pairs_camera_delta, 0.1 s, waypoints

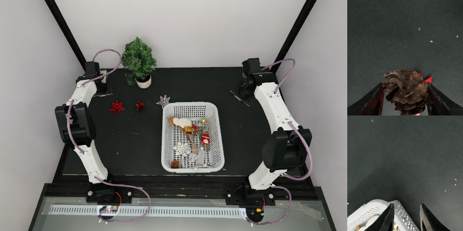R 294 -84 921, 0 12 99, 76 65 -8, 26. L -355 -129 1073, -3 3 100, 99 -11 4, 42. Camera 941, -4 -54 -84

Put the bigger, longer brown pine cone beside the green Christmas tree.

R: position x=+1 y=+0 z=-1 rotation rx=+0.1 ry=-0.2 rz=-0.8 grip=-1 | L: position x=-7 y=-27 z=+30 rotation rx=+1.1 ry=+0.9 rz=+1.4 grip=-5
